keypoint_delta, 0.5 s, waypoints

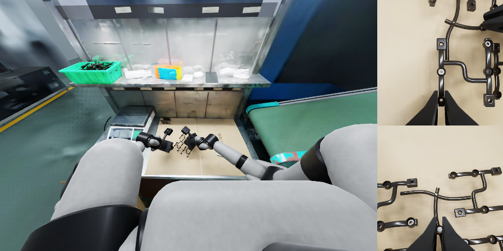R -28 607 439, -60 68 42, 58 0 81, 5. L -119 609 395, 43 84 34, 85 -24 -47, 6. Base. Camera 661, -1 71 71, 100 1 0

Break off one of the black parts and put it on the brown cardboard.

R500500500503500504496500496 L494495492485506506496501500 B500500500
